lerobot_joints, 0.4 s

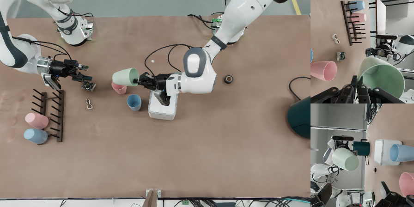R joints -2 1 -2 -149 91 97 -65, 431 -290 274, 13 98 -12, 8 -13 -99, 84. L joints -11 32 -33 -100 -75 133 32, 480 -66 286, -21 -92 -34, -7 -33 94, 3. Camera 873 34 1054, -35 -1 -94, 0 100 -2
{"right_j1.pos": -1.6, "right_j2.pos": 0.7, "right_j3.pos": -2.4, "right_j4.pos": -148.8, "right_j5.pos": 91.1, "right_j6.pos": 97.3, "right_j7.pos": -65.0, "right_grip.pos": 99, "left_j1.pos": -11.2, "left_j2.pos": 31.7, "left_j3.pos": -32.8, "left_j4.pos": -100.5, "left_j5.pos": -75.5, "left_j6.pos": 133.4, "left_j7.pos": 32.1, "left_grip.pos": 4}

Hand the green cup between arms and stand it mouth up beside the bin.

{"right_j1.pos": 0.9, "right_j2.pos": -2.3, "right_j3.pos": 0.1, "right_j4.pos": -146.7, "right_j5.pos": 85.3, "right_j6.pos": 106.4, "right_j7.pos": -61.3, "right_grip.pos": 100, "left_j1.pos": -11.9, "left_j2.pos": 25.0, "left_j3.pos": -27.4, "left_j4.pos": -104.9, "left_j5.pos": -61.9, "left_j6.pos": 132.1, "left_j7.pos": 23.2, "left_grip.pos": 0}
